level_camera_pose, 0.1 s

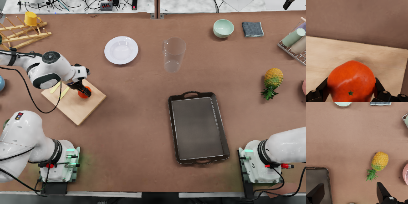R 560 549 607, -1 99 -10, 100 2 8, 89. L -425 984 437, 5 100 -2, 86 -5 -51, 73. Camera 1026, -1 93 36, 100 2 0
R640637402499599490600502508089 L394746359505600498586495449073

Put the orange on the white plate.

L392746360501600500586500448033
